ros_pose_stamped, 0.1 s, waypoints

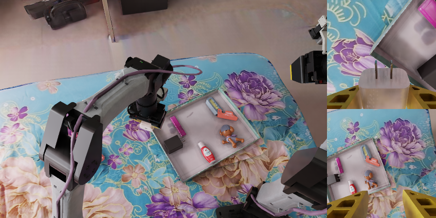R 255 -370 319, 50 15 -85, 0 -99 -17, 36. L 308 6 84, 0 0 -100, -49 -87 0, 43. Camera -81 19 808, 51 -8 -86, -15 -99 0
right_pose: {position: {x: 0.2549, y: -0.3697, z: 0.3190}, orientation: {x: -0.962, y: 0.022, z: -0.260, w: 0.082}}
right_gripper: {position: 0.0363}
left_pose: {position: {x: 0.3078, y: 0.0057, z: 0.0837}, orientation: {x: -0.967, y: 0.256, z: 0.000, w: 0.002}}
left_gripper: {position: 0.0427}

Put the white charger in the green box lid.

right_pose: {position: {x: 0.2552, y: -0.3694, z: 0.3187}, orientation: {x: -0.963, y: 0.021, z: -0.258, w: 0.079}}
right_gripper: {position: 0.0355}
left_pose: {position: {x: 0.3174, y: -0.0712, z: 0.0856}, orientation: {x: -1.000, y: 0.003, z: 0.006, w: 0.002}}
left_gripper: {position: 0.0324}
